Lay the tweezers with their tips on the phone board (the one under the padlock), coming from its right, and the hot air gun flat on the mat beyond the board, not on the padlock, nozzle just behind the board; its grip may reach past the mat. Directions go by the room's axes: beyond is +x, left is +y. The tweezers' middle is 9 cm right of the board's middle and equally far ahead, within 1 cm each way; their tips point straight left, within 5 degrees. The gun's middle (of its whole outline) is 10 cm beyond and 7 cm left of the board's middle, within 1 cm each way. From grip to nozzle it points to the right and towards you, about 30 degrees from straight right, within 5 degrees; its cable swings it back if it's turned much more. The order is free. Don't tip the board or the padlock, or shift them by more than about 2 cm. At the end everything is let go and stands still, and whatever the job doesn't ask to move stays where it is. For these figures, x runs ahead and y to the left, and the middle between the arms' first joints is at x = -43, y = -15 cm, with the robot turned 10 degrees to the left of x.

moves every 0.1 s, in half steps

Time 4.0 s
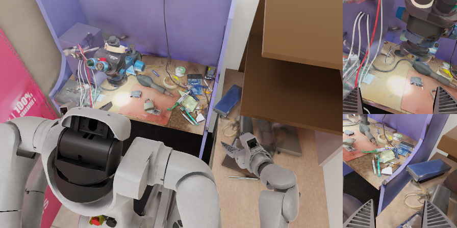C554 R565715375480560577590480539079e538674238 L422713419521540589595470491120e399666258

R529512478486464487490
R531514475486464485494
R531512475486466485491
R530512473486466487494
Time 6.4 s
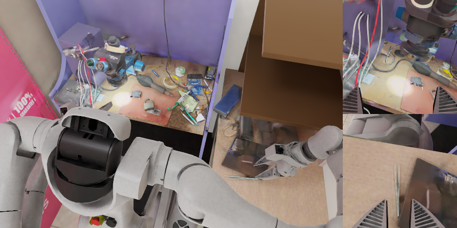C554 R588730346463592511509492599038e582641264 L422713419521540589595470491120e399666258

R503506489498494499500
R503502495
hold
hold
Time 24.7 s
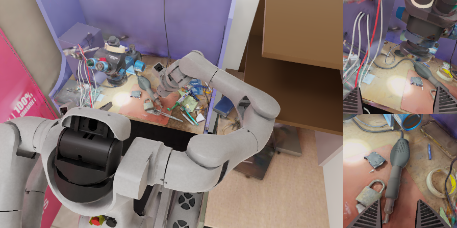C554 R490724448476584548574483565059e567659358 L422713419521540589595470491120e399666258

R511480503
R508486500
R507494494500498500500
R507496494e517472495
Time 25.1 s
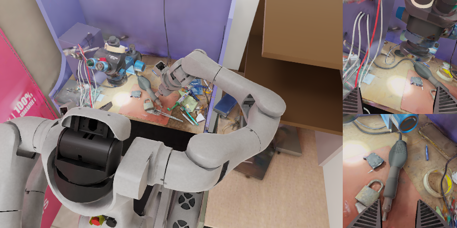C554 R491723447476584549573483566059e570655357 L422713419521540589595470491120e399666258

R506496498e514474498
R502486508
R499492502
hold
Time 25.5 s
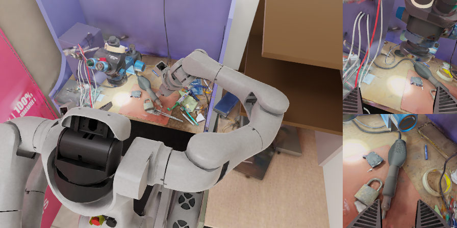C554 R492722447476584549573483566059e571652357 L422713419521540589595470491120e399666258

hold
hold
hold
hold
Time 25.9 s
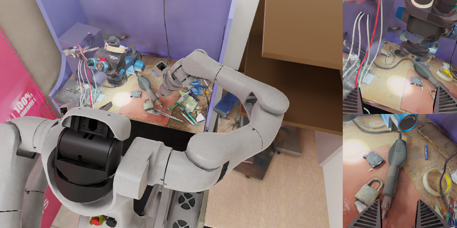C554 R492722447476584549573483566059e572652357 L422713419521540589595470491120e399666258

hold
hold
hold
hold
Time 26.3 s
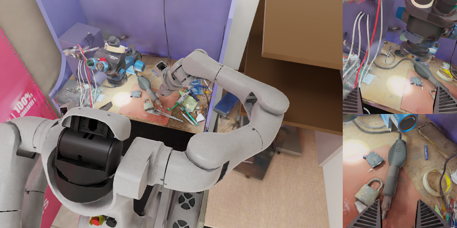C554 R492722447476584549573483566059e572652357 L422713419521540589595470491120e399666258

hold
hold
hold
hold
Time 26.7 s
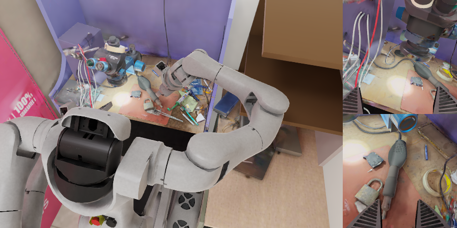C554 R492722447476584549573483566059e572652357 L422713419521540589595470491120e399666258

done
